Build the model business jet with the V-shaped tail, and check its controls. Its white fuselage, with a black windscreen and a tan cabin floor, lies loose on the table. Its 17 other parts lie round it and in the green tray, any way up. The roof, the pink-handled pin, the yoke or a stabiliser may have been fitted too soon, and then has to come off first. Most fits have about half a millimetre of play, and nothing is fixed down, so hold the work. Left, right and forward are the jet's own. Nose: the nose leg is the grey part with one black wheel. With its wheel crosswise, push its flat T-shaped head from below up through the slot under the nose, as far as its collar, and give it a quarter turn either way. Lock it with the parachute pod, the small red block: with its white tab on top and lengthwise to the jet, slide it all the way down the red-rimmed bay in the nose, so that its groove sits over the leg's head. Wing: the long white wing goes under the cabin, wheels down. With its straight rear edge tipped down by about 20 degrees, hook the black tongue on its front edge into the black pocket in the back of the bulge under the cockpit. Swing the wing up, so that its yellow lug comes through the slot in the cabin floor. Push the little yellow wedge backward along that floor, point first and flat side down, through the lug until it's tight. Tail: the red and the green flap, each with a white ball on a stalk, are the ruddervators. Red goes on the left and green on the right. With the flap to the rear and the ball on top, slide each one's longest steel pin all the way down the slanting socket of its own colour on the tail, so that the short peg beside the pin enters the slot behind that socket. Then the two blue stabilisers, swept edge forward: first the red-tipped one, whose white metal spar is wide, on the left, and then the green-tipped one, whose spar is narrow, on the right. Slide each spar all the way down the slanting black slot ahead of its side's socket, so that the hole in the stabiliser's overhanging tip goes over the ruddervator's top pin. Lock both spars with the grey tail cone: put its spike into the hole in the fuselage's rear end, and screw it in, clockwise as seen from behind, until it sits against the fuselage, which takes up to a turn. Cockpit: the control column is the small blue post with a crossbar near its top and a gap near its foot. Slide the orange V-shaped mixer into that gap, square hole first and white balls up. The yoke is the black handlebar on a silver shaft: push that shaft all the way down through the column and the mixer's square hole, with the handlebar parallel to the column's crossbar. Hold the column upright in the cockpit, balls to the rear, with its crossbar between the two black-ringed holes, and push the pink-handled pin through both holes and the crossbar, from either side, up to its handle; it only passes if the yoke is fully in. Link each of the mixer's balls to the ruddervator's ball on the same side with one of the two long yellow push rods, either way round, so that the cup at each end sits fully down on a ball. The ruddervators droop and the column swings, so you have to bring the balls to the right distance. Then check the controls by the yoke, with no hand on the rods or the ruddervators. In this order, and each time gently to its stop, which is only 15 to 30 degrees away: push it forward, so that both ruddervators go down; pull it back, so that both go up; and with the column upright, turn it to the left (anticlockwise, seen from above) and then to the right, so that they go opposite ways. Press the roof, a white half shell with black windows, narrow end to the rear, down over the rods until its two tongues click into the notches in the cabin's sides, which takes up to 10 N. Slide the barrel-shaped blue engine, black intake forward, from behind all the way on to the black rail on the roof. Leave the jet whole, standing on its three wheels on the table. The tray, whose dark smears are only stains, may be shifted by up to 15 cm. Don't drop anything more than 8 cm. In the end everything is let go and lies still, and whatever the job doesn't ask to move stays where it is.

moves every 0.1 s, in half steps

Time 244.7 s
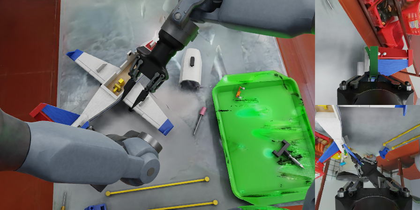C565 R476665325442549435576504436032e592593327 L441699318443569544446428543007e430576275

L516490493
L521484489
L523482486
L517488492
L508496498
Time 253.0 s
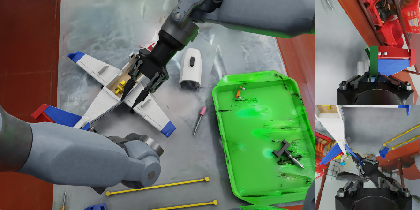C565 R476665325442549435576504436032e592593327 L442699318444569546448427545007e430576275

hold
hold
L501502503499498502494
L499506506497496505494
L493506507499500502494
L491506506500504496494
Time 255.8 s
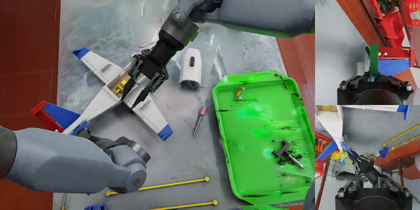C565 R476665325442549435576504436032e592593327 L439703320448569551448427545007e424579274

L497508501500498504494
L500508504499494506494
L501508506497492508494
L500506504500496504494
L500502504503502499493
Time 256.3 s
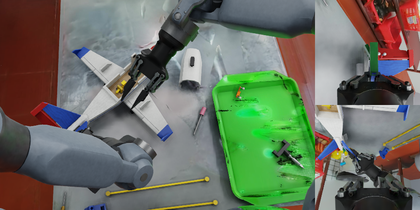C565 R476665325442549435576504436032e592593327 L438704320444567549450425544007e427581276

L499502502503504495493
L499500497502506497494
hold
hold
hold
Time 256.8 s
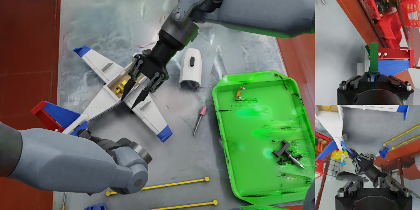C565 R476665325442549435576504436032e592593327 L438704321447567552450426544007e425581275

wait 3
L502498497
L506492494
L510488492
L511486493
L506492494
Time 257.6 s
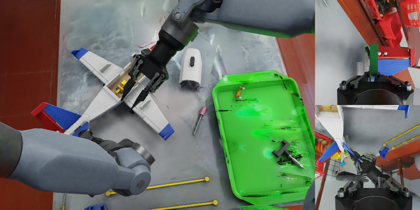C565 R476665325442549435576504436032e592593327 L440702319447567552450426545007e425580275

L502496497
hold
hold
hold
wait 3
L498500499500498500514
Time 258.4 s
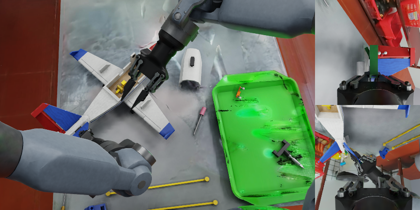C565 R476665325442549435576504436032e592593327 L440702319447567552450426545008e426580275

L498500499500498500511
L498502499500500500508
hold
hold
hold
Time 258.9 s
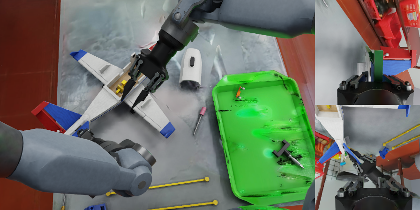C565 R476665325442549435576504436032e593593327 L440701319446567552450426544017e426579274

hold
R509492515505502503500 L507494493
R519484530511502505500 L515484488
R493512515533506516500 L526470481499500494500
R460548489550508526500 L535464477496498491500
R447566446551504527495 L544462478490496478500
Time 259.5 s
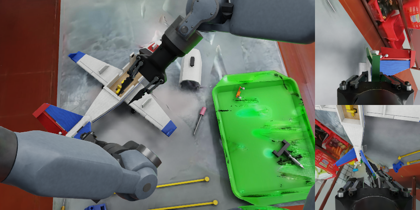C565 R472670328432557454570533437031e598592325 L445696314450572548445430546017e424574270

R440572437551504527495 L552460485487496464500
R437572435550504526493 L546456491488492459500e446440408
R438576433550504526500e470522519 L540458492486488458500e459446411
R427576439538502519500 L520456491487474452500
R421578442524500510500 L499452490488460443500
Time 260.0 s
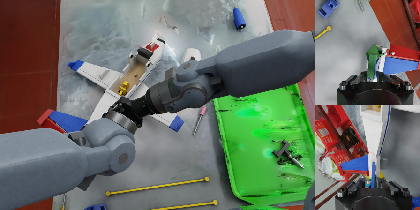C565 R454688316418554483556571457025e592596328 L454687310477592533417464542022e410564247

R442552471511502505500 L474452477492450445500e431492365
R470528488e440492513 L457454466492444448495e446492359
R492516502e460474504 L413458465500440469494
R502512504 L381466461506438487494
R507508504 L378470462507446500504e490496388
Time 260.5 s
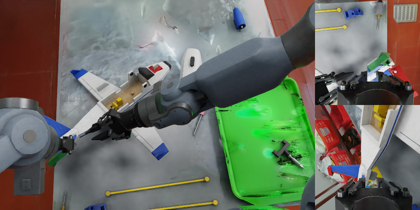C565 R448693313417554485555573458025e580597331 L434678301492597524400494494020e397565213

L392474461508454503500e502490405
Re479474499 L389454455507466519500
Re475470499 L384438444505474534500
L384422444507480542514
L381420441508482545500
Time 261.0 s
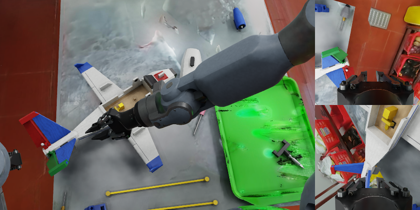C565 R448693314417554485555573458025e577593331 L403664287462589524410471467025e401561193

L415412473502502553496e561438470
Re480480497 L453404504496522559489e580408515
Re478476498 L485414524491536560490
L508430533489540556500
L550474552485544543500e569438583
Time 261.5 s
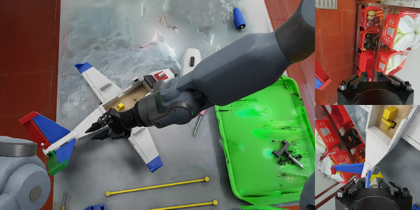C565 R448693314417554485555573458025e574590330 L397644291431563534430429489018e416546198

L584508569481548531500e577440611
Re485486498 L589528565480544521500
Re482482496 L585534557483536516500
L574544541489526507500e552486594
L565550531490518501500e546494585
